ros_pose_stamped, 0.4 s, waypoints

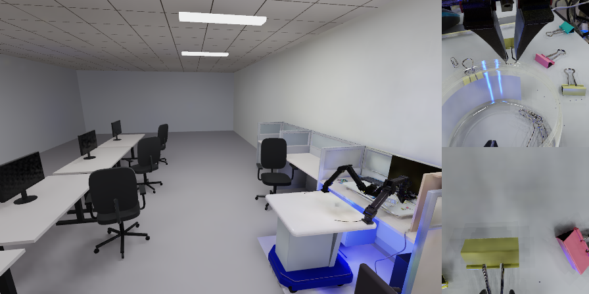R 485 -166 99, 13 -2 -99, -15 -99 0, 12. L 343 -125 134, 93 -23 -28, -25 -97 -2, 0. Camera -1530 -1746 1122, 14 96 -24, 99 -14 0
right_pose: {position: {x: 0.4854, y: -0.1665, z: 0.0991}, orientation: {x: 0.995, y: -0.076, z: 0.064, w: 0.003}}
right_gripper: {position: 0.0124}
left_pose: {position: {x: 0.3429, y: -0.1248, z: 0.1343}, orientation: {x: 0.794, y: -0.106, z: 0.595, w: 0.067}}
left_gripper: {position: 0.0000}

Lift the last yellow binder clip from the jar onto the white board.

right_pose: {position: {x: 0.4857, y: -0.1663, z: 0.0844}, orientation: {x: 0.996, y: -0.073, z: 0.054, w: 0.003}}
right_gripper: {position: 0.0083}
left_pose: {position: {x: 0.3447, y: -0.1239, z: 0.1412}, orientation: {x: 0.788, y: -0.095, z: 0.604, w: 0.072}}
